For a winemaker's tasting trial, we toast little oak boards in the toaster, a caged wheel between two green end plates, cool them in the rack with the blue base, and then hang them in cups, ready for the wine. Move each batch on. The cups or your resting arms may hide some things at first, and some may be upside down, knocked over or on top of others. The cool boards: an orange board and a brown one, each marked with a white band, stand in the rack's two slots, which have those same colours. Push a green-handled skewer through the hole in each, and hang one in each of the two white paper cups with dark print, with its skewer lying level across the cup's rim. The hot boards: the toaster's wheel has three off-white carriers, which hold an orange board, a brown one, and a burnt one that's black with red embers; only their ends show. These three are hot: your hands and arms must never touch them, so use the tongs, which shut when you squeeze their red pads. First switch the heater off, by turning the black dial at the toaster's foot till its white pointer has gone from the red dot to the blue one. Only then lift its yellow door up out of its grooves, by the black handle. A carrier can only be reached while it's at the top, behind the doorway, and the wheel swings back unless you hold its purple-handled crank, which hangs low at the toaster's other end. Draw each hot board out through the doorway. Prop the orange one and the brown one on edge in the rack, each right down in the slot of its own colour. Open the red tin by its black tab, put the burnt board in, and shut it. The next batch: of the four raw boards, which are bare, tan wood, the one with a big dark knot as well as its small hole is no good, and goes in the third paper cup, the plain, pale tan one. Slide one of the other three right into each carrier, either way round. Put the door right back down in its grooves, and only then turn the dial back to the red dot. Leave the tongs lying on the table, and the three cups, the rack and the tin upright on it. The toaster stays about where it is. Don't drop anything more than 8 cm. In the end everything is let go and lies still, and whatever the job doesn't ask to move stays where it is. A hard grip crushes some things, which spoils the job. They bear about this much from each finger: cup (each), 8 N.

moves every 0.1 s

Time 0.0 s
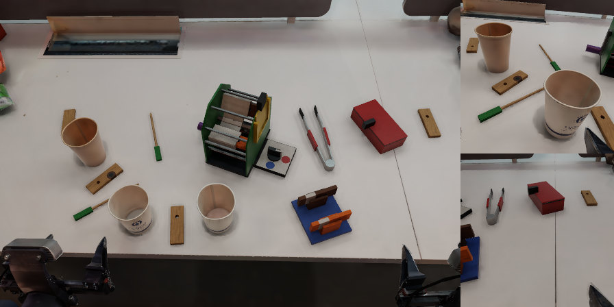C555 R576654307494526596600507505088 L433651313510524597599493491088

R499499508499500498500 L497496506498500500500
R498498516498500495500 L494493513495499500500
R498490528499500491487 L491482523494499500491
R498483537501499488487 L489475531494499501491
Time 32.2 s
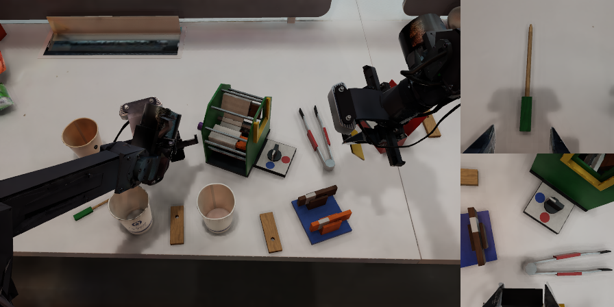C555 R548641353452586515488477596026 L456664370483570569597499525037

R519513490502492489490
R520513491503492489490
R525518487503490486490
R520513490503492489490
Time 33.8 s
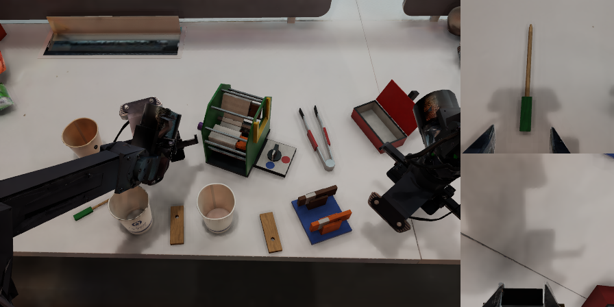C555 R578664336504598518439489578026 L456664370483570569597499525037

R518510496503493490490
R516510495503493490490
R517510494502494490490
R515508496501495492490
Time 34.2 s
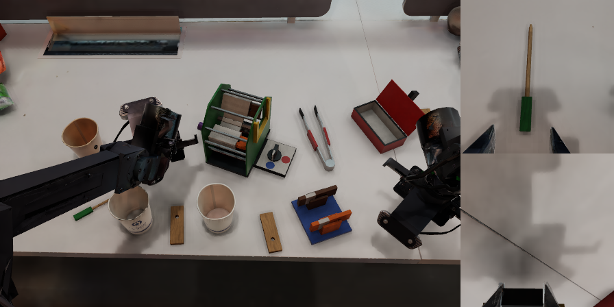C555 R583668333513597521432494573026 L456664370483570569597499525037

R511506498501496494490
R509505497501497495490
R508504497501497495490
R509504497500497495490
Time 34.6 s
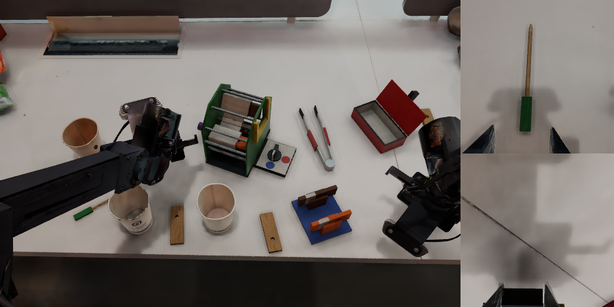C555 R586670332518596523429496570026 L456664370483570569597499525037

R509504498500497495490
R509505497500497495490
R507504498500498496490
R505502499500499497490
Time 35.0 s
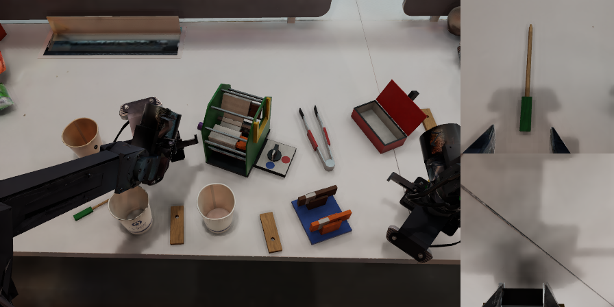C555 R588671331521595524427498568026 L456664370483570569597499525037

R504500500
R503500499
R503500499
R503500499
R502500499
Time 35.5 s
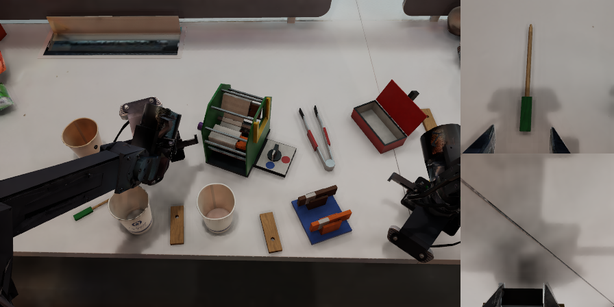C555 R588671331522594525427499568026 L456664370483570569597499525037

hold
hold
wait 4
R500505500
R500510500
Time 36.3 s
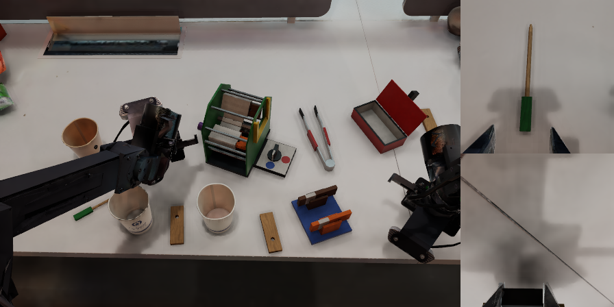C555 R588672331522594524427500568026 L456664370483570569597499525037

R500513501
R500511501
R499509501
R499507501
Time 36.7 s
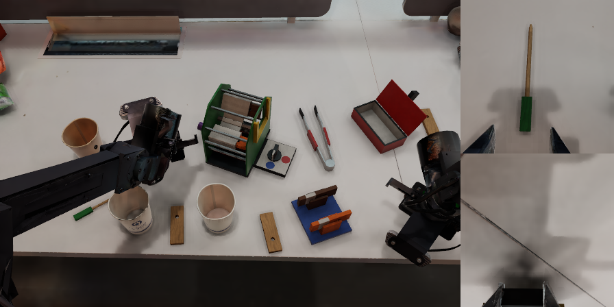C555 R588675331522594524427500568026 L456664370483570569597499525037

R499507501501499500490
R499508501
R499509501
R499506501
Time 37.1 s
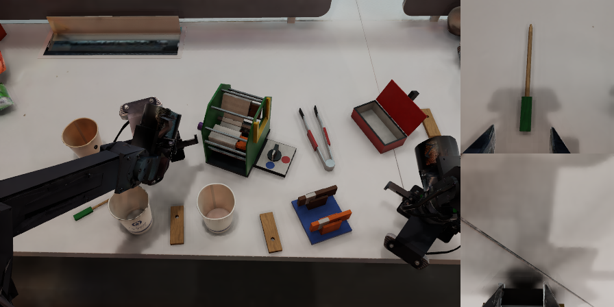C555 R588678331522594525426500568026 L456664370483570569597499525037

R499504501
R499502501
R499502500500500500517
R499502500500500500517
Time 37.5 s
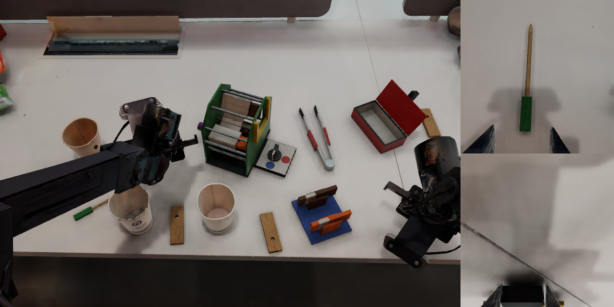C555 R588678331522594525426499568027 L456664370483570569597499525037

R499502500500500500514
hold
hold
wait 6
R498492498
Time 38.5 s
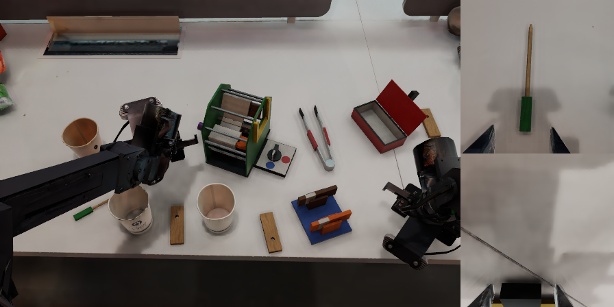C555 R588678331522594525426500567041 L456664370483570569597499525037

R497485495
R493473492501503501500
R490465491501506502500
R488473491502512505500
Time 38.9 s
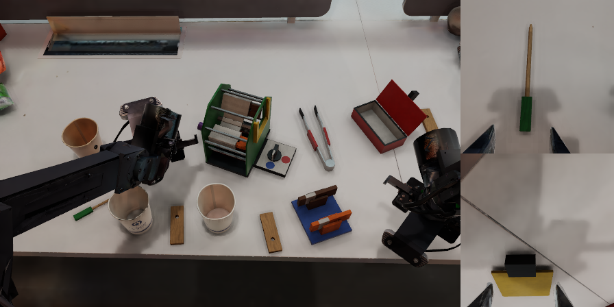C555 R585669329522594526429497570041 L456664370483570569597499525037

R489485492502518508500
R490493495502521509500
R489495498503521510500
R488496499503521510500
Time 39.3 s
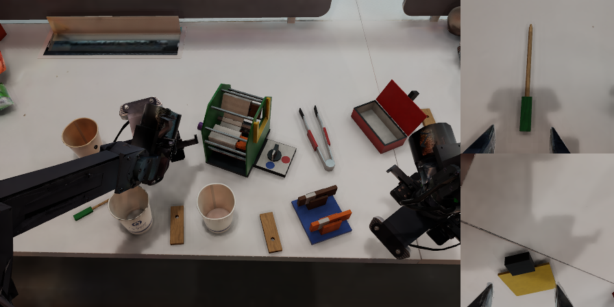C555 R582666328520595524446490583041 L456664370483570569597499525037

R488496498502521510500
R490497499501517508500
R493498499501513506500
R492498498501514507500
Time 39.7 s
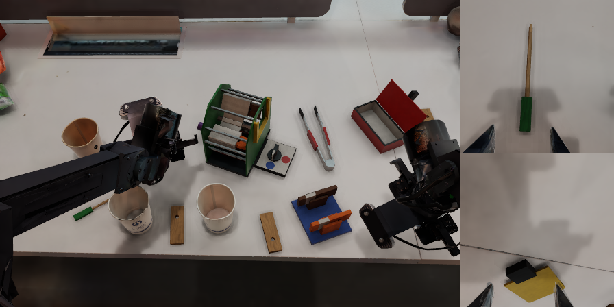C555 R578666327516596523468483593041 L456664370483570569597499525037

R490497499501517508500
R489496499501520509500
R488497499501521509500
R488497498501521509500
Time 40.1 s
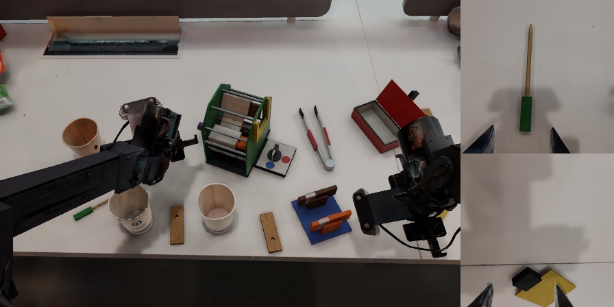C555 R575665327513597521492480598041 L456664370483570569597499525037

R488497498501522509500
R488497498501522509500
R488497499500522509500
R488497499500522509496
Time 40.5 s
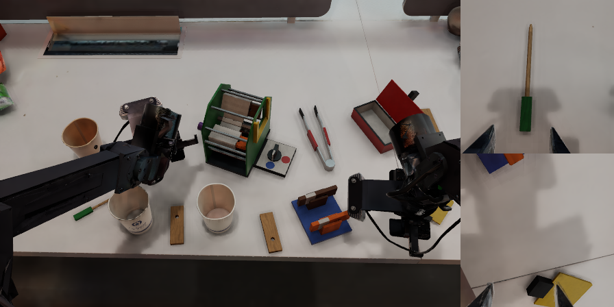C555 R572664327510598520520479596041 L456664370483570569597499525037

R489496499500522509500
R489496498499522509500
R488496498499522509500
R488497498499522508500
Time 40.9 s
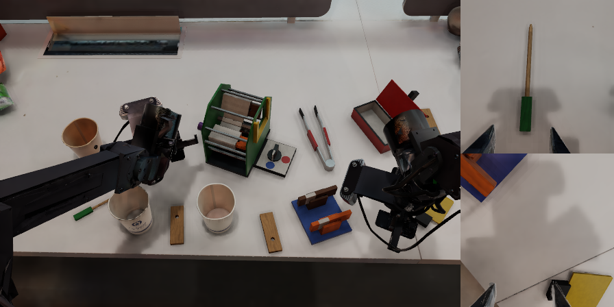C555 R568663327506598518546482587038 L456664370483570569597499525037

R488497498499522508500
R488497499499522508500
R488496499499522508500
R488496499498522508500
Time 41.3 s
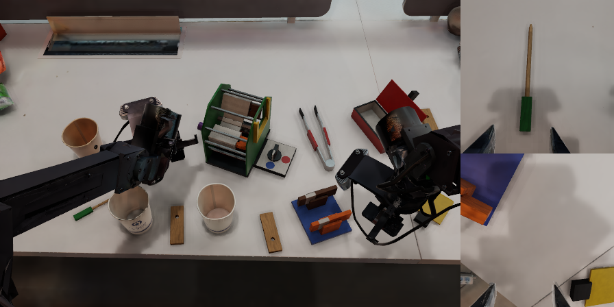C555 R564662327503599516569486571038 L456664370483570569597499525037

R488496498498522508500
R488497498498522507500
R488496498498522507500
R488496499497522507500
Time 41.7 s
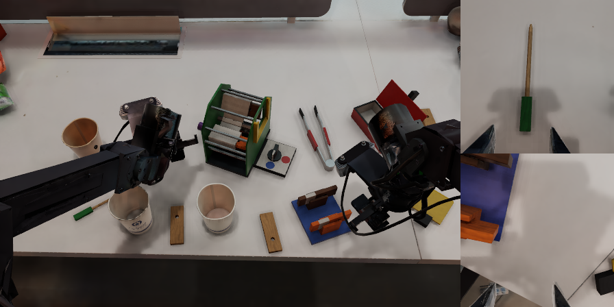C555 R561662326500599514586493550038 L456664370483570569597499525037

R488496498497523507500
R488497498497523507495
R489496498497522506495
R489496499497522506500
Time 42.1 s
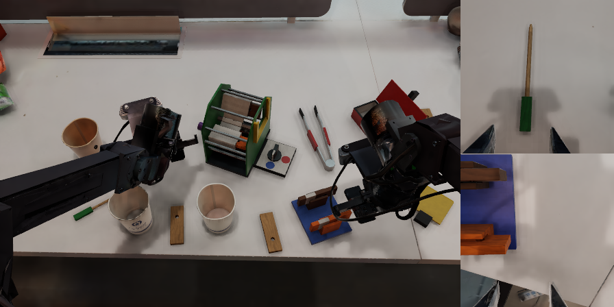C555 R557661326497599511596500528034 L456664370483570569597499525037

R488496498496522506500
R488496498496522506500
R489496498496522506500
R489496498496523505500
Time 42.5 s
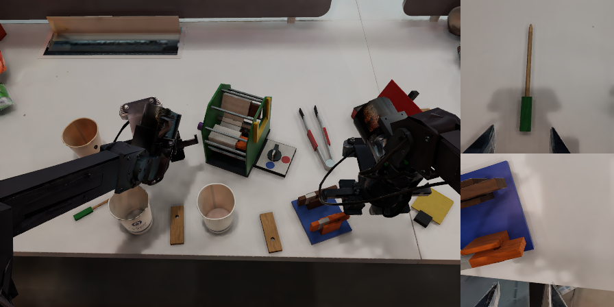C555 R553660326494599508600507498034 L456664370483570569597499525037

R489496499496523505500
R488496498495522505500
R489496498495522505500
R489496498495522504500
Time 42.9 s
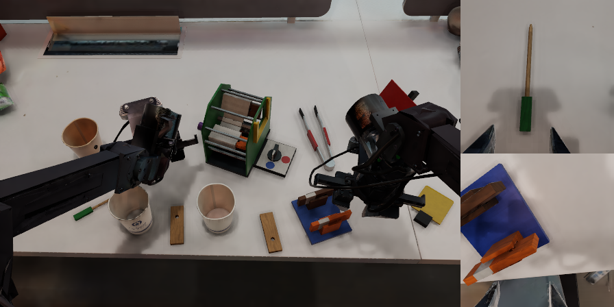C555 R549659325491599505595510471034 L456664370483570569597499525037

R489496498495523504500
R489496498495523504500
R489496498495523504500
R489495498494522503500
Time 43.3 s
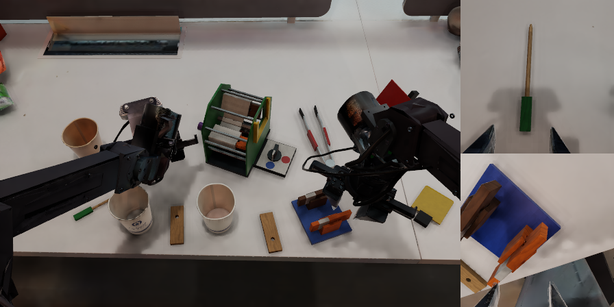C555 R546659325489599503585511449034 L456664370483570569597499525037

R489495498494522503500
R490496497494522503500
R490496497494523503500
R489496498494523503495
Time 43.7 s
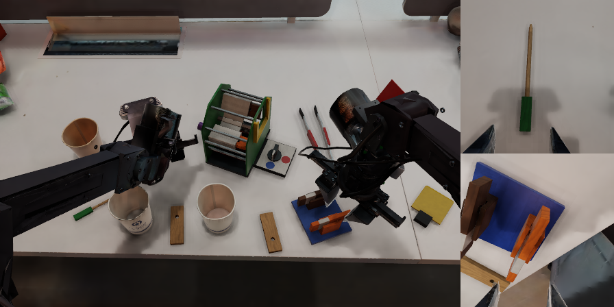C555 R542658325487599500568509427034 L456664370483570569597499525037

R489496498494521502495
R493497498495514501500
R494497497495513501500
R494496497495515502500
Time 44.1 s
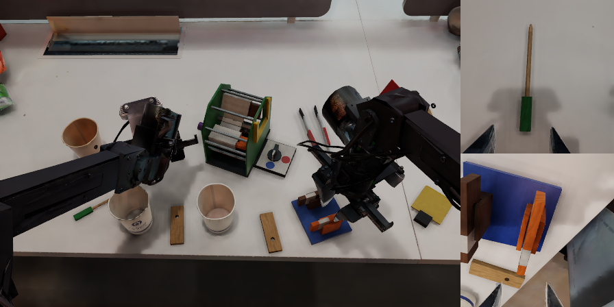C555 R539657325486599497551505414029 L456664370483570569597499525037

R493496497496514502500
R493497498495514501500
R493497498495515501500
R495497497496510501500
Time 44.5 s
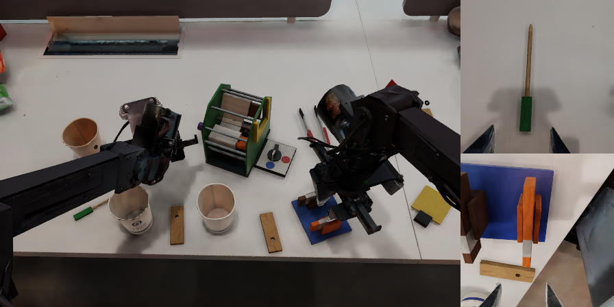C555 R536656325484599495534501406029 L456664370483570569597499525037

R498497498498505501500
R499498498
R499498498
R499498499
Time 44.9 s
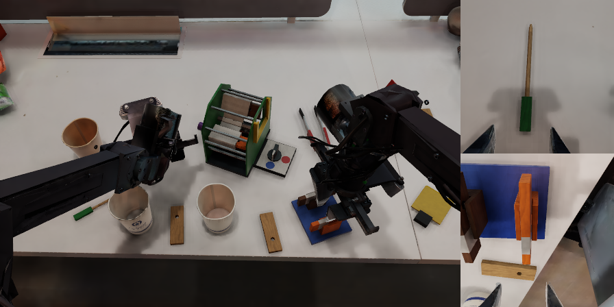C555 R536656325484599495532500405029 L456664370483570569597499525037

R499498499
R500498499
hold
hold
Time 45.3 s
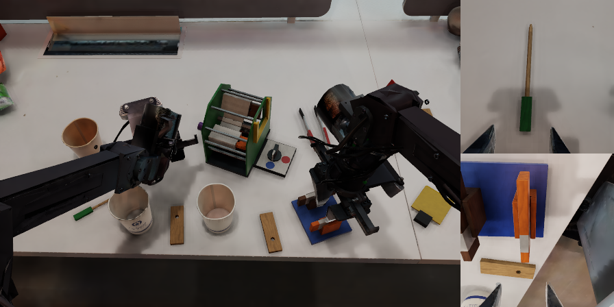C555 R536656324483598494531500405029 L456664370483570569597499525037

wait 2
R499506500 L499505504
R498513501 L497511508
R497520502 L496517512
R496522502 L497516513
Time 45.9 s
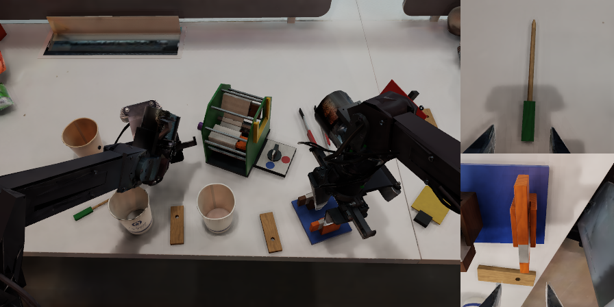C555 R536659324483598494531500405029 L455669371482571568597500526037

R496521502 L499513513500502500500
R497512502 L500506509
R498510501 L501505506
R498511500 L500506505
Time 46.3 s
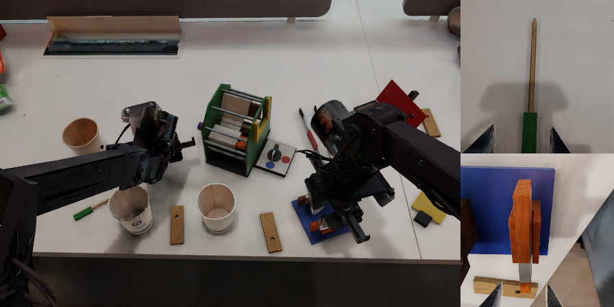C555 R535665325483598494531500405029 L453673375482571568597500525037

R498512500 L500508505
R498510501 L501507504
R499510500 L501506504
R499510500 L501505503
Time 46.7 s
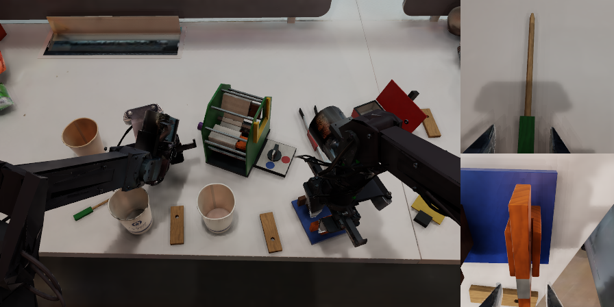C555 R535668325483598494531500405029 L454676376482571568597500525037

R498510500 L501505502
R498509500 L501504502
R499506500 L501503501
R499503500
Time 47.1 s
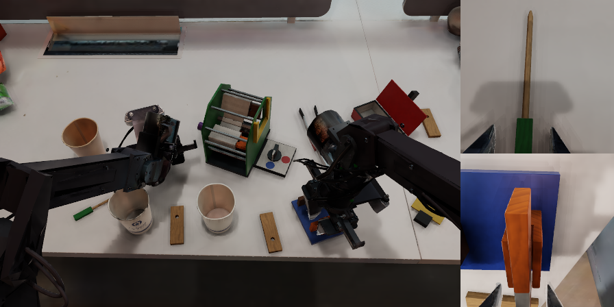C555 R534670325483598494531500405029 L454678376482571569597500525037

R500502500
R500502499
R500503499500500500471 L500500500500500500462
R500502500500500500471 L500500500500500500462
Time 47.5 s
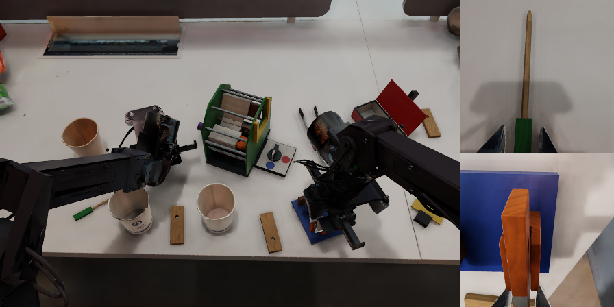C555 R534671325483598494531500405012 L454678376483571569597500525017

R499501500501500500485 L500500500500500500477
R499500500501500500493 L500500500500500500490
R499500500500500500493 L500500500500500500490
R500500500500500500493 L500500500500500500490
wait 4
R500492500
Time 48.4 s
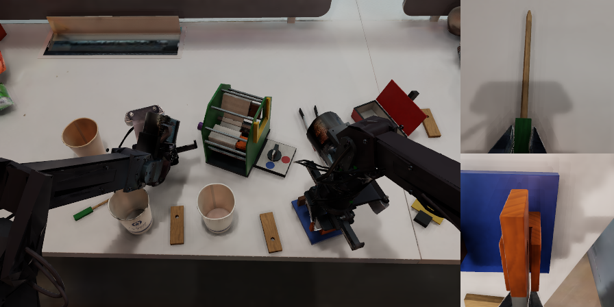C555 R534671325483598494531500405008 L454678376483571569597500525011

R500484500
R498474500503498500493
R497468501505495499493
R494474504510491498493
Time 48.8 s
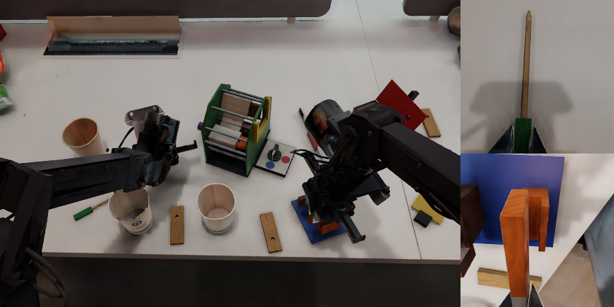C555 R532662325483599498534504406008 L454678376483571569597500525011

R493485506514488497493
R492492507516486497493
R491493510517485497493
R490492511517485497493
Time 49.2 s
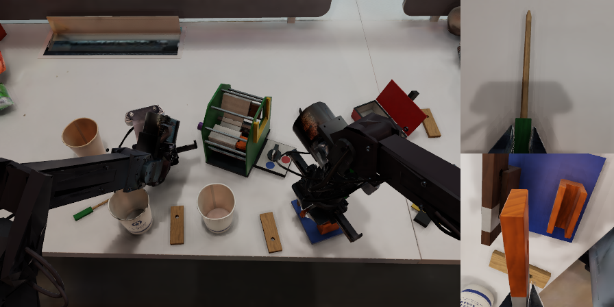C555 R528660327485598513550519416008 L454678376483571569597500525011

R490492512518485497493
R490492512518486498493
R490491512518486498493
R489491513519486498493
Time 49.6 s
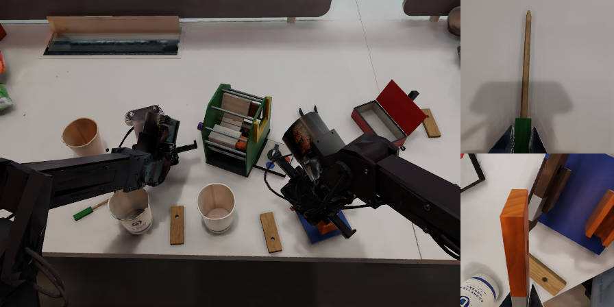C555 R525659329484595527563531429008 L454678376483571569597500525011

R489491513519485497493
R489490513519485497493
R489489513519486498493
R488488513519486498493
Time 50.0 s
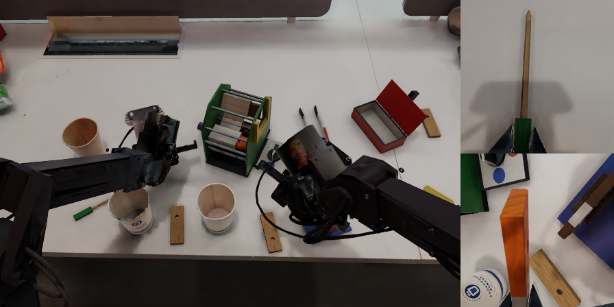C555 R520657332479588543576542450008 L454678376483571569597500525011

R488488514519486498493
R488488513519486498493 L500493500
R488488513519486498493 L500485499
R488488512518487498493 L500472494500501500490
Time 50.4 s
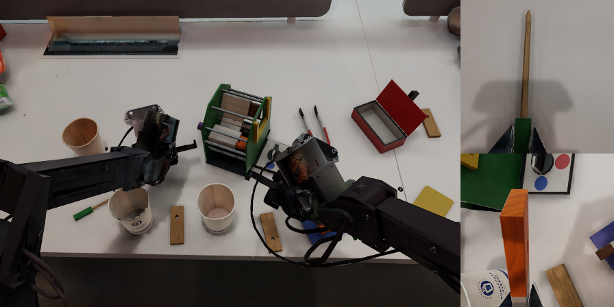C555 R515656335471578556584548477008 L454676376483571568597500524011

R489488512518488498493 L500462490501502500490
R491488511515491499493 L500465491501503500490
R492488510514492499493 L500469486500504500490
R492488510513491499493 L501470480499505500490
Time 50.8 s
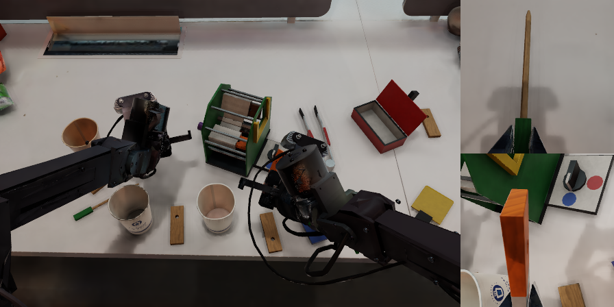C555 R512654337465569563587548495008 L453663372486570570598499521011

R491488509514491499493 L501466478499505500490
R494489507510494500493 L501479486499504500490
R494490507510493500493 L500481484498504501490
R492490507511492500493 L500476480498505501490
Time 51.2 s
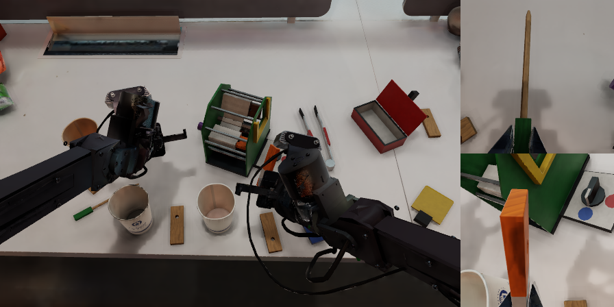C555 R510653339461564566588547506008 L453655367489571570599499517011

R491489508513491500493 L501466478499506501490
R493490507510494500493 L501477486500504500490
R493490507510493500493 L502481483499505500490
R492491508511492499493 L503477477499506500490
